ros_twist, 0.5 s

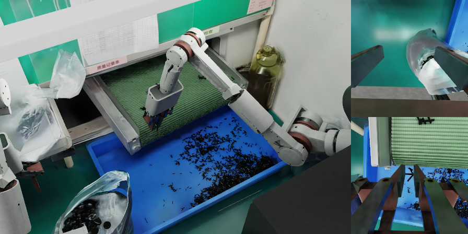R 583 16 210, 28 7 -96, 12 -99 -4, 15. L 473 407 293, 0 -2 -100, 2 -100 2, 78. Camera -44 300 1014, 58 -33 -75, -49 -87 0

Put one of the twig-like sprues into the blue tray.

right_twist: {linear: {x: -0.189, y: 0.043, z: -0.288}, angular: {x: -0.07, y: 0.34, z: 0.31}}
right_gripper: {position: 0.011}
left_twist: {linear: {x: 0.000, y: 0.000, z: 0.000}, angular: {x: 0.00, y: 0.00, z: 0.00}}
left_gripper: {position: 0.078}
